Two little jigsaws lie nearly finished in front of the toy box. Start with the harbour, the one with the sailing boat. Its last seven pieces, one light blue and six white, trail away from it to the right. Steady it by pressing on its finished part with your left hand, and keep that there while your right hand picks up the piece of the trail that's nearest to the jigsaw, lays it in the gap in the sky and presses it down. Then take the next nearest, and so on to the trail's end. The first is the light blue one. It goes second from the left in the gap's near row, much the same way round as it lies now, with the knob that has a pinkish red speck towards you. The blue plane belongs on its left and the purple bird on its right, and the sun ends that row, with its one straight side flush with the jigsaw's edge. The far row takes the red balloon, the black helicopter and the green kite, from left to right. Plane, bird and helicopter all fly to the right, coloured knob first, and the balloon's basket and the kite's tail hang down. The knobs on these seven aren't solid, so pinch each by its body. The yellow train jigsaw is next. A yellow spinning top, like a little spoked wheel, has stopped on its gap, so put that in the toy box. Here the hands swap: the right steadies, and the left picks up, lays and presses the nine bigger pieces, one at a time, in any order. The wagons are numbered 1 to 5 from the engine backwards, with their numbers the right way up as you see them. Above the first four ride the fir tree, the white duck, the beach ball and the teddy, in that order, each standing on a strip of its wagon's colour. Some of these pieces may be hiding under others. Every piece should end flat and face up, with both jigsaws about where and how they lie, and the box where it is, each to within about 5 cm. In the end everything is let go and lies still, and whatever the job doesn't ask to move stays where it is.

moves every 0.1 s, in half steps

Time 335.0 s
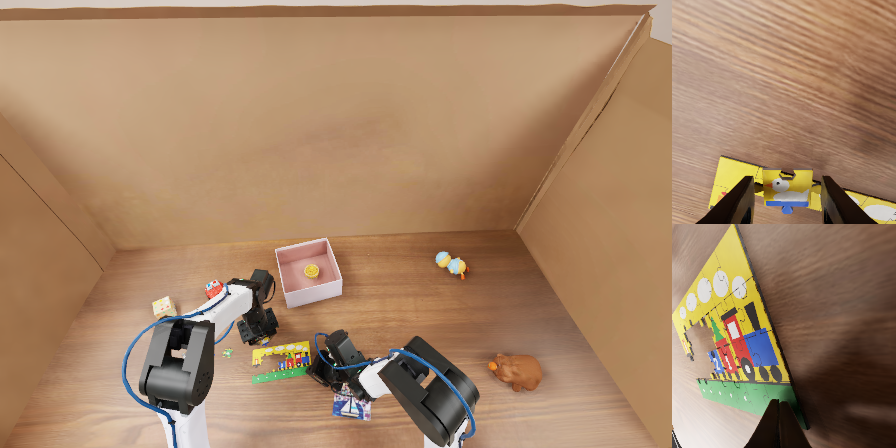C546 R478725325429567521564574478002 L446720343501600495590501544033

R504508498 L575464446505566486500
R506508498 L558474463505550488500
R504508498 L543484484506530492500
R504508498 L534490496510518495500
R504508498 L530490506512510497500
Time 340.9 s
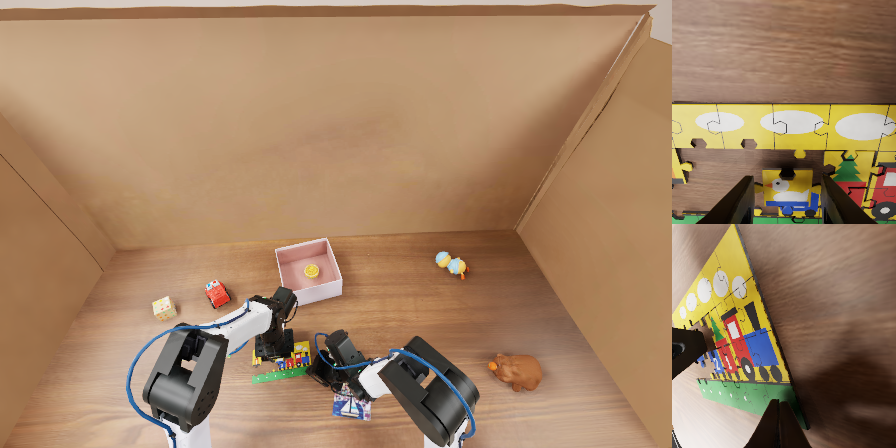C546 R478725325429567521564574478002 L456724334499600494598502518033

R506508498 L501464520507502488500
R504508498 L507474520509502490500
R504508498 L509484517508502494500
R504508498 L509490515506500496500
R504508498 L509494513506500496500
R504508498 L509498511506500496500
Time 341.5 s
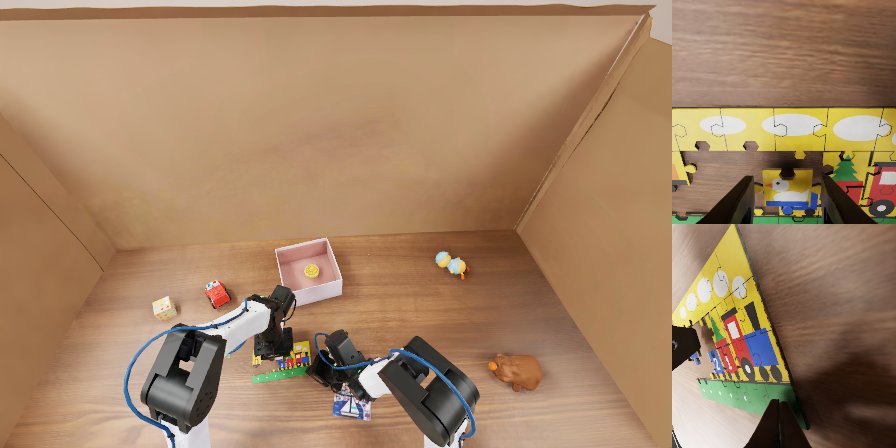C546 R478725325429567521564574478002 L456723335500600496598501517033

R504508498 L510502507
R504508498 L508504500
R504508498 L506506500502500500500
R504508498 L504506500
R504508498 L502506498
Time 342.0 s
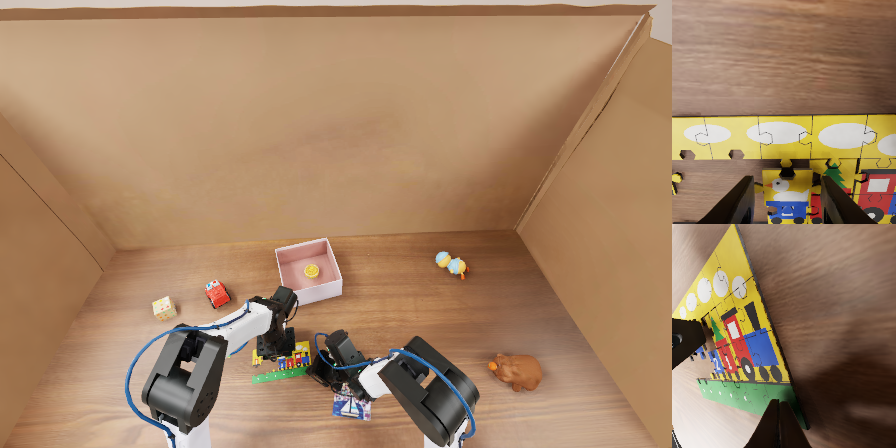C546 R478725325429567521564574478002 L458724335501600498599500517033

R504508498 L500506498
R506508498 L500504500
R506508498
R504508498
R504508498
R506508498
R506508498
R506508498
R504508498
R504508498
R506508498
R504508498
R504508498
R504508498
R506508498
